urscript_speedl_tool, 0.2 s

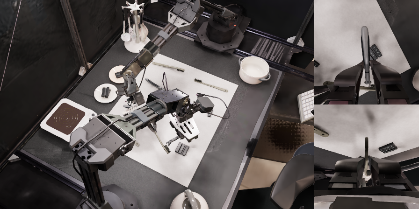R -9 926 517, 40 70 -58, 88 -13 45, 4. L 84 909 490, 7 100 -2, 47 -5 -88, 9. Camera 989, 0 83 56, 100 0 0

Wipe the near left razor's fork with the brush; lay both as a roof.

speedl(in_tool([0.007, 0.041, 0.001, -0.05, 0.02, 0.05]), a=5) # right
rq_move(255) # right
speedl(in_tool([0.000, 0.000, 0.000, 0.00, 0.00, 0.00]), a=5) # left
rq_move(255) # left
